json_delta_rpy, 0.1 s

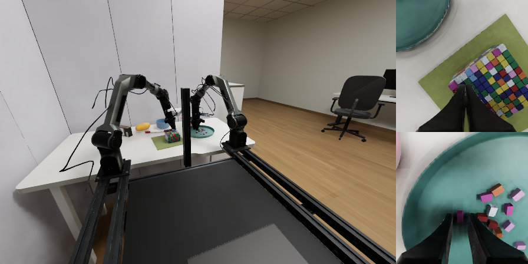R 393 -218 16, -3 -1 -100, -88 -48 3, 18. L 309 -25 84, -10 -24 -97, -87 49 -3, 0. Camera -613 165 442, 85 -34 -39, -37 -93 0

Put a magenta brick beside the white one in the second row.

{"right": {"position": {"x": -0.3, "y": 0.1, "z": 0.3}, "rotation": {"roll": 0.0, "pitch": 0.5, "yaw": 0.0}}, "left": {"position": {"x": 0.0, "y": -0.7, "z": 0.5}}}
